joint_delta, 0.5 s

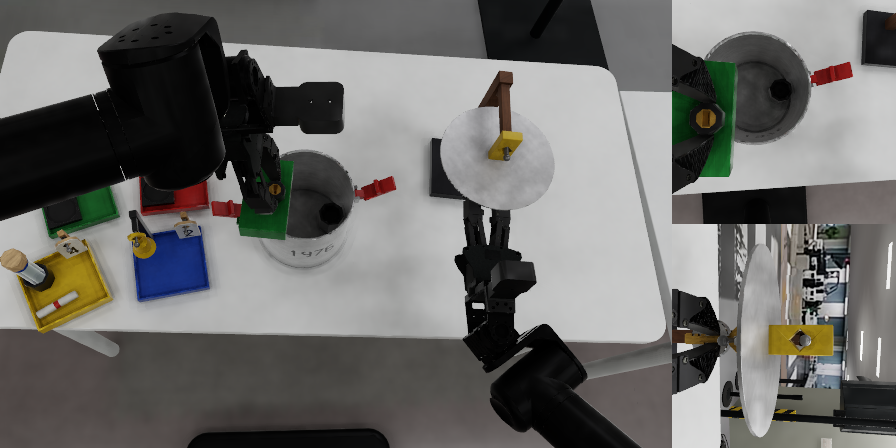R joints -5 -45 47 -87 -38 -30 -38, 551 -301 161, 100 -9 0, -9 -100 0, 7. L joints -92 28 -96 -93 36 57 -57, 495 42 248, -2 -25 -97, -100 9 0, 28. Camera 168 21 962, 36 -9 -93, -2 -100 8

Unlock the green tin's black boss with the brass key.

R529480503466513492474493 L487603443385436343445472
